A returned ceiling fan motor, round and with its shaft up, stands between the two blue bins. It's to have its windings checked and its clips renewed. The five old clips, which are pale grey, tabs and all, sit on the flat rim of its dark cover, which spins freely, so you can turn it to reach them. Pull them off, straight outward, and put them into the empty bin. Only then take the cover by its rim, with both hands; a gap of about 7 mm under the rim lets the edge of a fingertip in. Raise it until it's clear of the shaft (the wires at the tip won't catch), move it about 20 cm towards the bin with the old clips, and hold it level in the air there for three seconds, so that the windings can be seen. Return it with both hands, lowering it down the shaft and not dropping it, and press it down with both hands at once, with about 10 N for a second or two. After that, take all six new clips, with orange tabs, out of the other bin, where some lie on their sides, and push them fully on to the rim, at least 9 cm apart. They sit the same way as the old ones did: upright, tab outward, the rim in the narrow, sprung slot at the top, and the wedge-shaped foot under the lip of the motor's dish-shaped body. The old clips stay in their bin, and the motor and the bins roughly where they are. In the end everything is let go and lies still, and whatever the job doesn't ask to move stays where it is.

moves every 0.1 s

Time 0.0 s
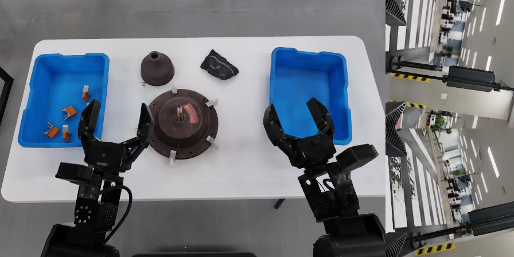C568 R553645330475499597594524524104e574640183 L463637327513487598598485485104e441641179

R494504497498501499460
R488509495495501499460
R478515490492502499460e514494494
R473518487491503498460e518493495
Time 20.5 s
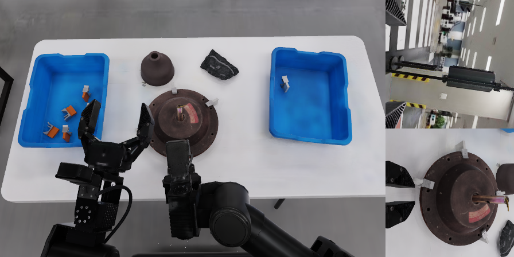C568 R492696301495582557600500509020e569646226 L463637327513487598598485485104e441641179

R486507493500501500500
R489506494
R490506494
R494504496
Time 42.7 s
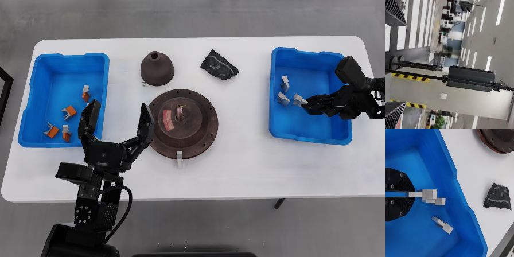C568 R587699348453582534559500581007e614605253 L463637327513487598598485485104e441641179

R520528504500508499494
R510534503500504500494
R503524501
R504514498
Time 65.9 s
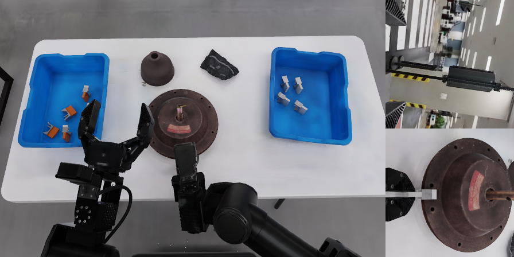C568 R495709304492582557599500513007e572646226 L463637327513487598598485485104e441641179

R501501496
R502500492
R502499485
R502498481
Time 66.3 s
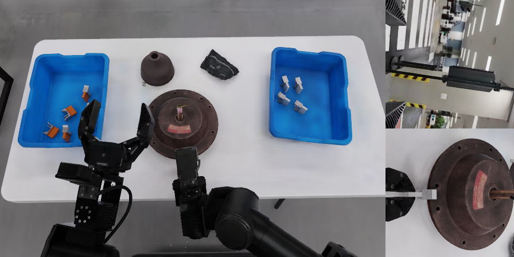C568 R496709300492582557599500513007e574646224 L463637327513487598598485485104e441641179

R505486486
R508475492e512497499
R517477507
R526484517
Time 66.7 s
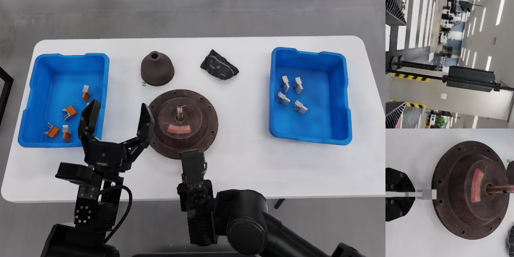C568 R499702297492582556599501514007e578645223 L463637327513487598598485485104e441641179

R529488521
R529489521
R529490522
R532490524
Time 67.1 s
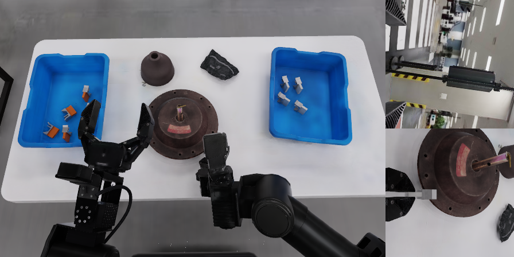C568 R511699305492582556599501514007e587641226 L463637327513487598598485485104e441641179

R520493516
R521494515e509496502
R524493516
R533491522
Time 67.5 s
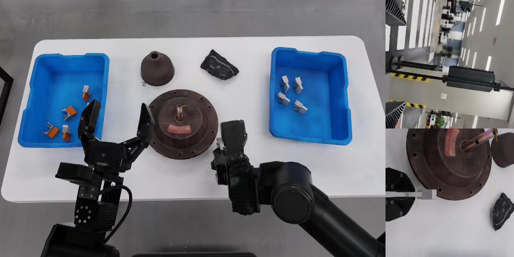C568 R522696313492582557599501514007e593638228 L463637327513487598598485485104e441641179

R521493516
R521494516
R525494517
R534491523
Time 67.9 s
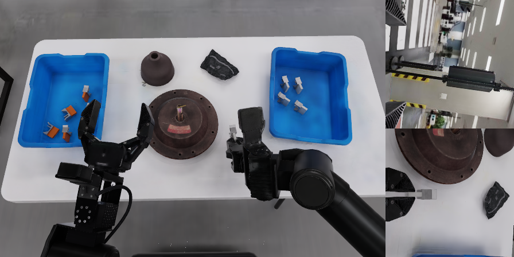C568 R531693319491582557599501514007e598634230 L463637327513487598598485485104e441641179

R522494515
R522494515
R525494517
R534491524
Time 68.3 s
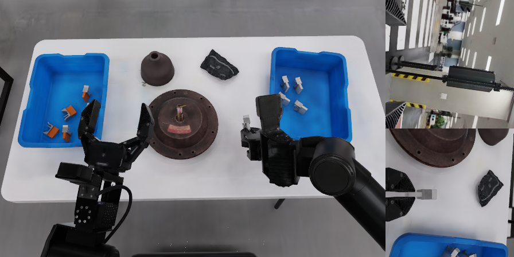C568 R541691326491582557599501514007e603630233 L463637327513487598598485485104e441641179

R522494515
R522495515
R525496517
R534494523
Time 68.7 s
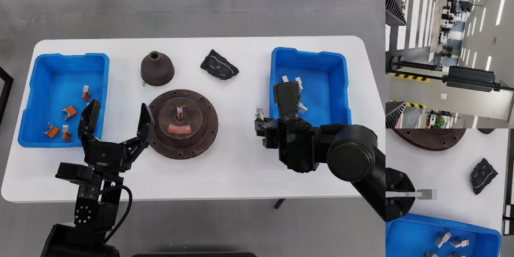C568 R550689332491582557599501514007e607626235 L463637327513487598598485485104e441641179

R522496515
R522498515
R526500517
R534499522
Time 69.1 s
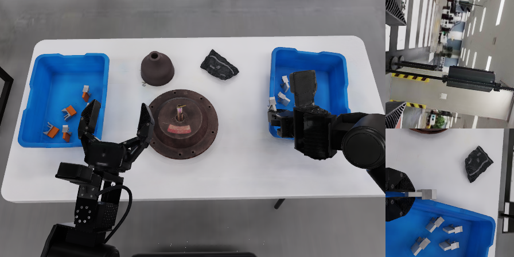C568 R560689339491582557599501514007e610623237 L463637327513487598598485485104e441641179

R523498515
R522501515
R526504518e500496506
R534505520
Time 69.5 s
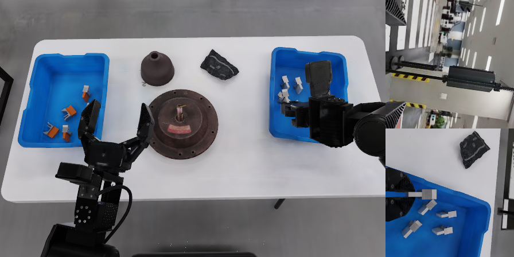C568 R570690346492582557599501514007e611620240 L463637327513487598598485485104e441641179

R521502514
R521503513
R524507517
R532507520
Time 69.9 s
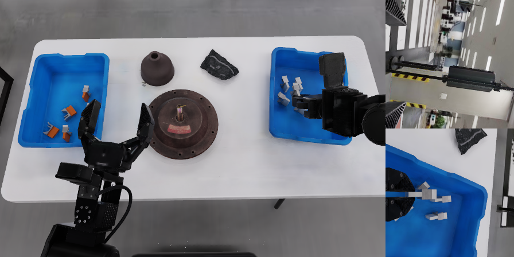C568 R579692352491582557599501514007e611618243 L463637327513487598598485485104e441641179

R521504513
R521505513
R525507517
R531508520
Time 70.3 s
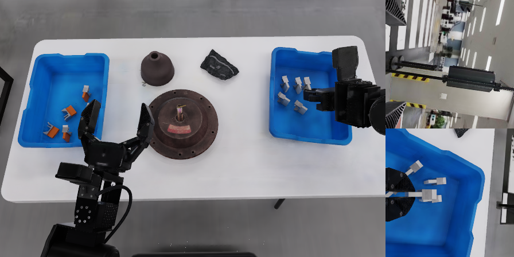C568 R588694358492582557599500514007e611616247 L463637327513487598598485485104e441641179

R519505513
R516512512
R516520515
R515519511
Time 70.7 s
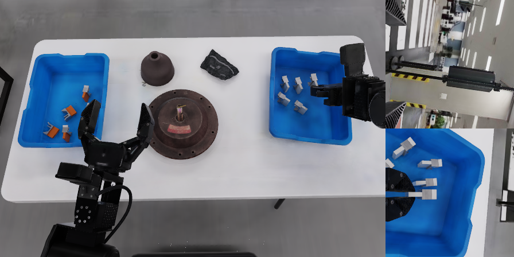C568 R596699364492581557599500514007e607615252 L463637327513487598598485485104e441641179

R507523507
R501531506
R498526501
R500514500
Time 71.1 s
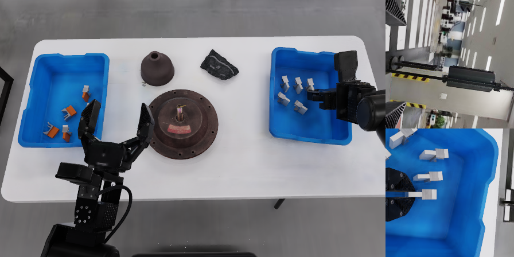C568 R597710366492582557599500513007e601618257 L463637327513487598598485485104e441641179

R501508503
R499506501500500500515
R499502500500500500515
R500500500500500500512
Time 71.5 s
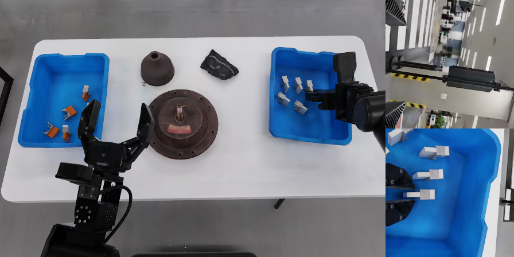C568 R597711367492582557599500513018e600618257 L463637327513487598598485485104e441641179

R500500500500500500505
hold
hold
hold
R500492498
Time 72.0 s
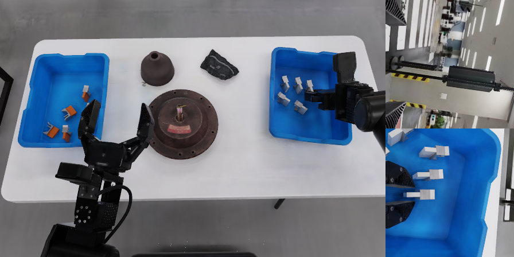C568 R597711367492582557599500513021e600618257 L463637327513487598598485485104e441641179

R500483497
R499471495
R496464494
R491461494
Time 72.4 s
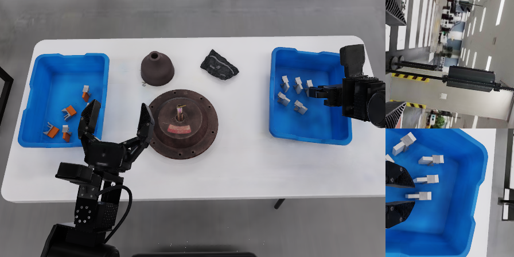C568 R596699364493582557599500513021e607615253 L463637327513487598598485485104e441641179

R486461494
R487469494e507500491
R491476496e503502494
R495489498
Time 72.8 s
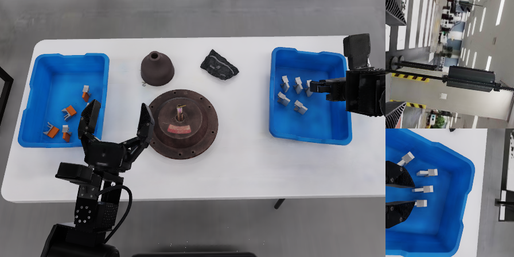C568 R592688362492582557599500513021e610614250 L463637327513487598598485485104e441641179

R497496500
hold
hold
hold
R493501497498500502494 L500504500497501499460
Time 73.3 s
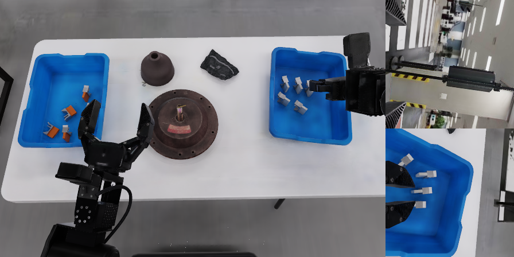C568 R592688362492582557599500513021e610614249 L463637327513487598598485485104e441641179

R486501494497501504494 L500508501495502498460
R475500491496501507500 L499511501492503498460e473498503
R468501488494500509500 L499515501489503497460e464497506
R470501489494500508500 L501510501491504498460
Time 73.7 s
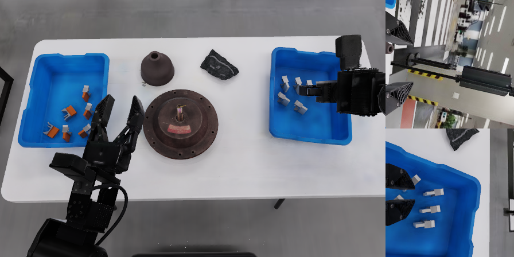C568 R581689357484585550599512512015e608616250 L463643327517501599596478484050e431640181

R471500490495501508500 L502511502491504498460
R469500489494501510500 L499514503489503497473e476498510
R467502487493500510500 L498513503489503497486e472497512
R468502488494501509500 L500512502490504498495
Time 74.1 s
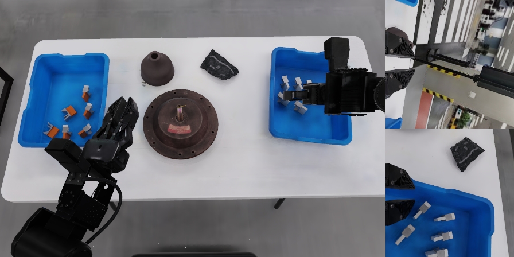C568 R568689352473586543596526510015e604619252 L463650328522516596594470483016e424640184

R467500489494501510500 L499513502489504497500
R468502487493501510500 L498513503489503497500
R468502487493501509500 L496512504490503497500
R467502486493501510500 L497513503489503497500e485500517
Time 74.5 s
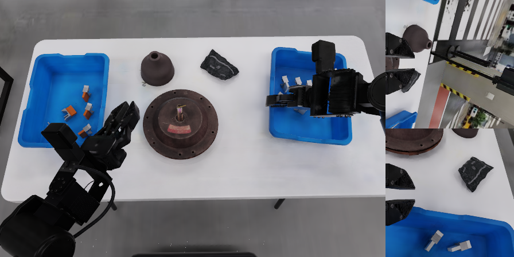C568 R554689346461585535592540505015e600622253 L463657328529531591591462484016e421640189

R467502486493501510500 L496514504489503498500e485500519
R469502486493501509500 L497515504489504498500
R467501486493500510500 L496516504489503497500
R468502486494501510500 L495515504489503497500
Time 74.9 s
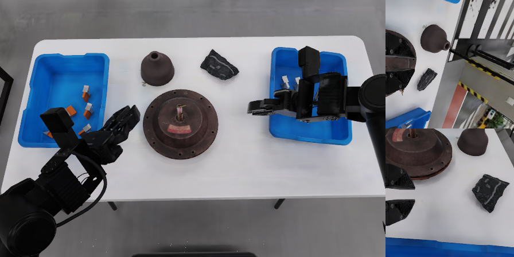C568 R541689340449582527585553500015e595625254 L463664329536544582588455486016e417641197

R468502486493501509500e494505499 L496516504489503497500
R467503485493501510500e494503500 L495516505489503497500
R470504486493500508500 L496516504489503497500
R470512486492500510500 L494519505487503497500
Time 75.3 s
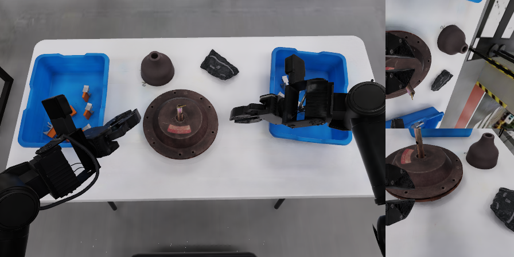C568 R528690335438576520577564493015e592627254 L463671329543556571585448490016e415642206

R470518488491501512500 L495523505484504496500
R484514493494501507500 L494514506490503498500
R493512497497500504500 L494513506490503498500
R495513500497500504500 L496520502485504495500
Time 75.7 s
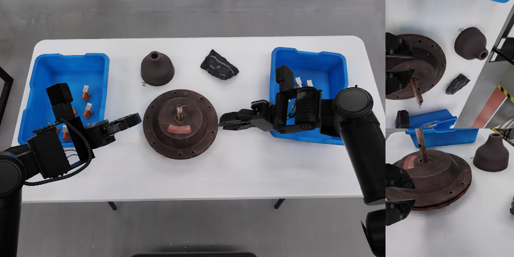C568 R521695332430570515569571488015e588627256 L462678330550566557581442496016e413641219

R496511499497500502500 L492524506483504495500
R498503500 L493525506482505495500
Re505496502 L495523505483505495500
Re505496502 L497521504485504496500e488478540
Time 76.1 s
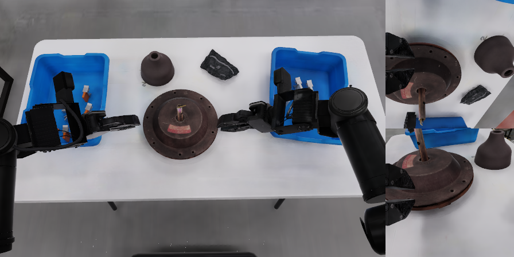C568 R521697332429569514568572486015e587626258 L461688331559572536576436505016e411636235

R501502499 L499515503489503497500e487480529
L498514501491503499500
L501511500492502498500
L501509501493502498500
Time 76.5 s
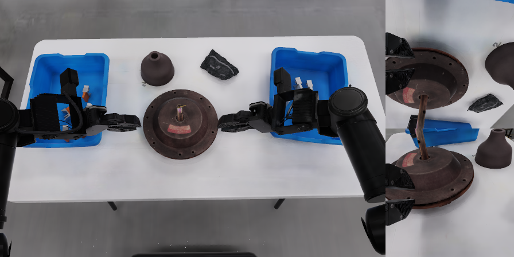C568 R521697332430570513569572487015e588626258 L460693331562574524574434511016e409629246

L502508501494502498500e497485519
L502507501494501499500e495485518
L498509500494501500500
L500508500495502499500
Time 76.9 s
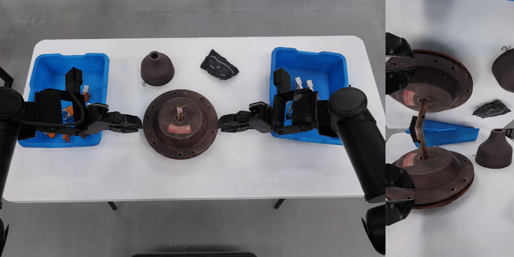C568 R521697332430570513568572486015e588626258 L461696331565574516573433514016e409625253

L501506501496502499500
L501502501
hold
hold
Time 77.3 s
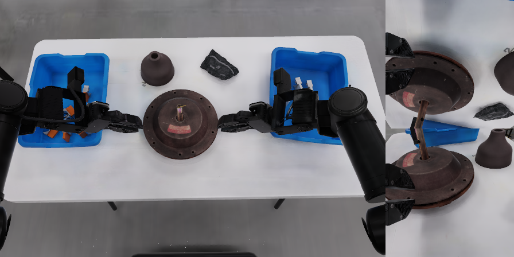C568 R521697332430570513568572486015e588626258 L461697331565574514573433515016e410622256

hold
R500504501 L501505500
R500509501 L502509501
R500513501 L502512502
R499514501 L502513502
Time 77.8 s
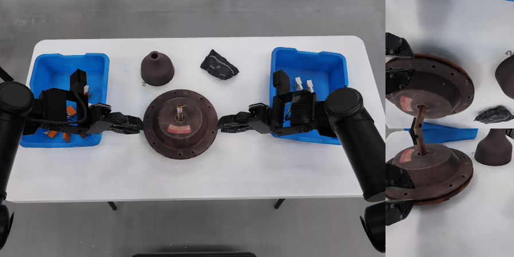C568 R521701333429570514568572487015e587626259 L462701332566574514573433515016e411622257

R497511501 L504510502
R495508500 L505507501
R494506500 L505505502e499498502
R494506500 L505506501e499497502
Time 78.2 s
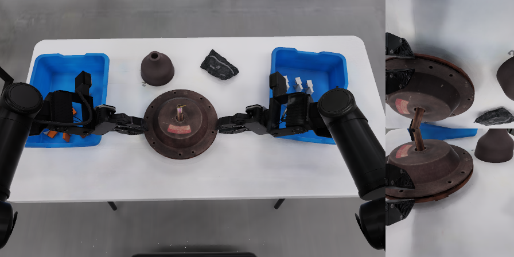C568 R519704333430570514568572487015e585625260 L464704332566574514572433515016e412622259

R494506500 L502507500
R495505500 L503506501
R497503500500500500492 L502503502500499500492
R498502499500500500492 L501500501500499500492
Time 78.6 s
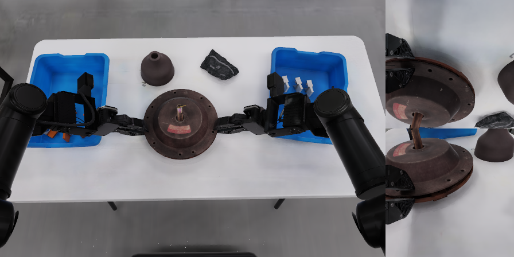C568 R518704334429569514568572487011e584625261 L464706332565575514573434516013e413621259

R498502499500499500494 L502499501500500500495
R499504497 L503499501
R499505496 L503499501
R499505496 L503499500
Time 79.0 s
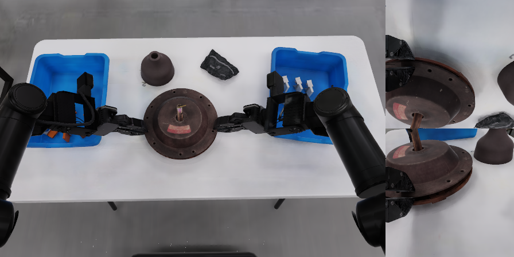C568 R518704334429569514568572487009e584625261 L464706332565575513573434516010e413621259

R497503496 L505498501
R495502496 L508497501
R493501496 L510495501
R491500496 L513494501
